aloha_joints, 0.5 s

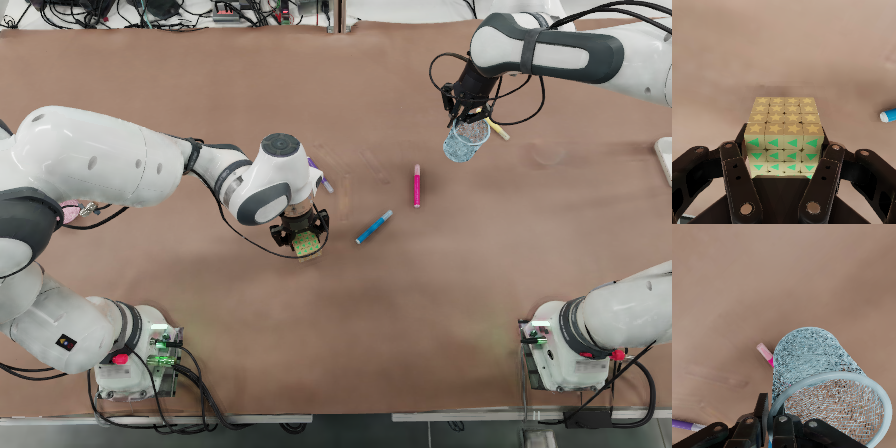R joints 7 7 16 -118 13 118 55, 468 -262 209, -22 17 -96, -60 -80 0, 6. L joints -32 11 -27 -139 -11 145 -68, 210 107 77, -23 -7 -97, 34 -94 -2, 60. Camera -95 25 1038, 35 0 -94, -1 -100 -1
[-0.564, 0.189, -0.467, -2.430, -0.186, 2.531, -1.195, 0.71, 0.130, 0.124, 0.274, -2.066, 0.229, 2.056, 0.964, 0.07]

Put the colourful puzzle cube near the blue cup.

[-0.556, 0.208, -0.465, -2.418, -0.216, 2.538, -1.165, 0.59, 0.246, 0.236, 0.320, -1.996, 0.192, 2.145, 1.168, 0.00]
